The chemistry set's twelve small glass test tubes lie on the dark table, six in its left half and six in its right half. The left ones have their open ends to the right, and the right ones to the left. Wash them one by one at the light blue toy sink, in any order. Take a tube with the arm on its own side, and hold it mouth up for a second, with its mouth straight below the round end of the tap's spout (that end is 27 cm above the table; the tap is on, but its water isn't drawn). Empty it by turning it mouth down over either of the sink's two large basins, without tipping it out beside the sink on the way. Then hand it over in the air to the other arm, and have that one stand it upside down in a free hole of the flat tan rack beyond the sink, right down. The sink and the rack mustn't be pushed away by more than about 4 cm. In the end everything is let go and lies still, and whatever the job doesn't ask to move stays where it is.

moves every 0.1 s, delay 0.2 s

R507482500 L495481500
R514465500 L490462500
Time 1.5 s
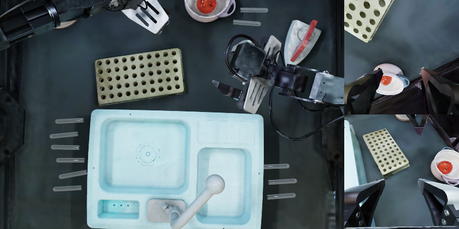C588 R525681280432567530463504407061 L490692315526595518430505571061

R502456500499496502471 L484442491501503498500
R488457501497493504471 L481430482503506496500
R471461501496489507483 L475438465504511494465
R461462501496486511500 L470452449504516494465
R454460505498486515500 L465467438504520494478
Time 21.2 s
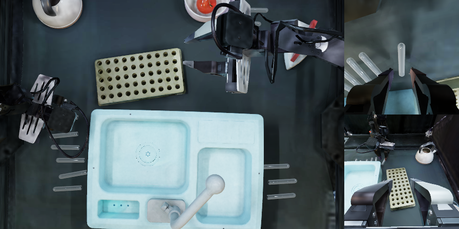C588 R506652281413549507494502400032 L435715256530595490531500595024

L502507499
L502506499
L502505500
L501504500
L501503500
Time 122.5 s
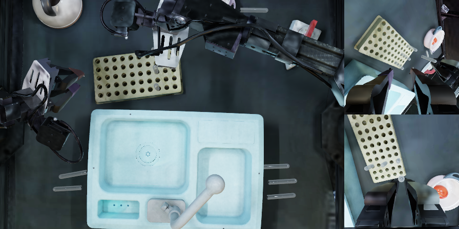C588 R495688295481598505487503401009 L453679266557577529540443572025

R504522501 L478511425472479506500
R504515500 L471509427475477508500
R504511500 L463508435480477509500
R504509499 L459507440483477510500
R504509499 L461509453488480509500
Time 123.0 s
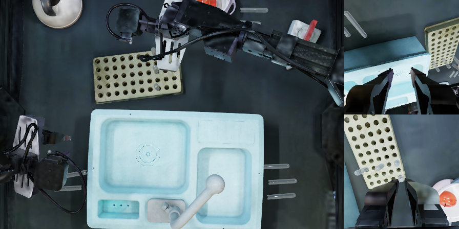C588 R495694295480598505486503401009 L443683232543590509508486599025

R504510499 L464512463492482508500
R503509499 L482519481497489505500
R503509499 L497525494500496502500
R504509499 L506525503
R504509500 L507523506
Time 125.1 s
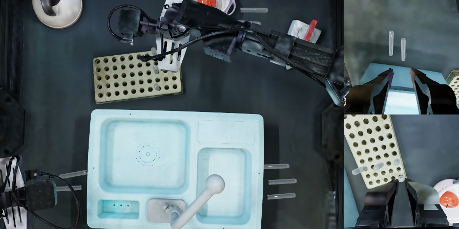C588 R496696295481598505487502401009 L432694216532595504485501599025

L500504506
L500504506
L500503504
L500503503
L500502502
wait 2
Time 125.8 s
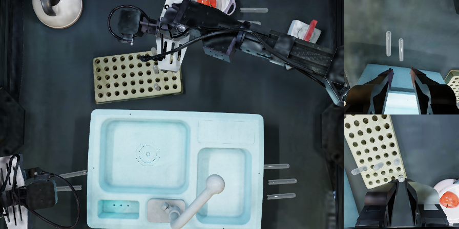C588 R496696295482598505487502401009 L431695218532595506485499599025

hold
R501503500500500501492 L507514502
R501505500 L513527503
R500505500500500502492 L514532504
R499504500 L515534503
R500504500500501503492 L514533503
R499502500 L510524502
R500501501 L508520502
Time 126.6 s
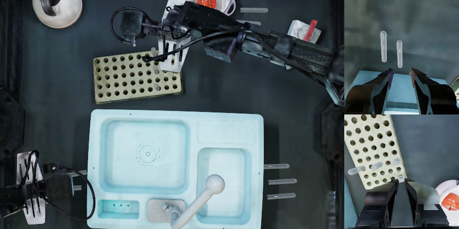C588 R496700295480598504487501401009 L437708219532595507485498599025

R499499501501500503492 L507518502
R499499500501500503492 L505513502
R499497501501500505492 L504511502
R499495501502500508492 L504510501
R498491501502500507492 L502507502
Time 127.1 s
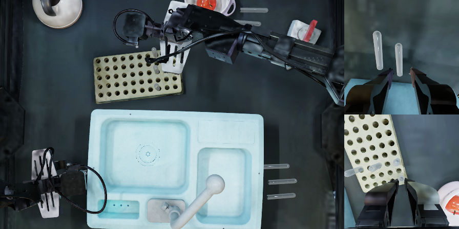C588 R497703294479598504487501401009 L440715220532595506485498599025

R500490501502501511492 L501506502
R501490500503500515492 L501505501
R503491501503501518492 L501505501
R503491501503501519492 L501504501
R502492501503502517492 L500503501
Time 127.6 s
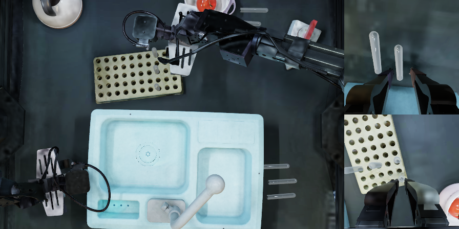C588 R499703294464593506487501401009 L441718220532595506486498599025

R501493501503502515492 L500502501
R500495501502502510492 L500501502
R499496501501502505492
R498495501 L499501502499499501475
R498494500 L499501501499499501475
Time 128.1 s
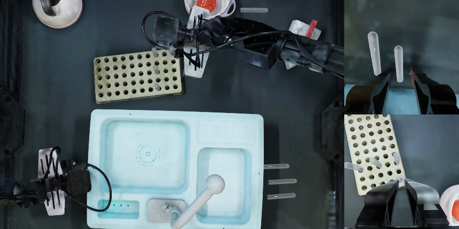C588 R500703294449585509486502401009 L442719220532595506486498599025

R500500500500500500492 L500500500500500500500
R500500500 L500500500500500500504
hold
L499499499
L498499500
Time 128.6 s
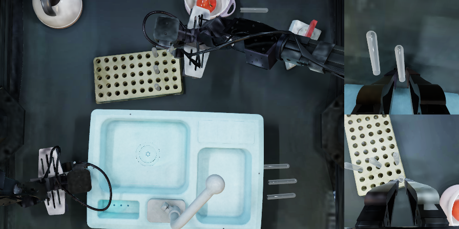C588 R500703294449585509486502401009 L442719220532595506486498599011

hold
L499499500500500500489
L499499499500500500489
L499499499500500500492
L499499500500500500492
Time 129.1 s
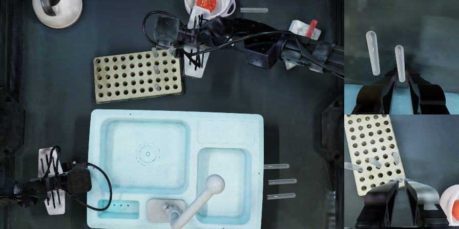C588 R500703294449585509486502401009 L442719220532595507486498599009

L499499499500500500492
L500498499
hold
L499499498
L499499498
L499499499
hold
L500498498
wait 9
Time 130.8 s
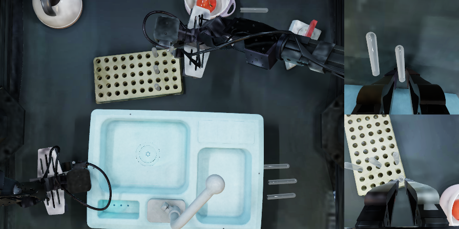C588 R500703295449585509486502401009 L442718220532595507485498599009

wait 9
R500500500500500500514 L497485500
R500500500500500500511 L494470499
R500500500500500500508 L493449497
L493435496500498499492
L496435493497501498492
L499441492494506497492
R502493500 L517454488488512491492
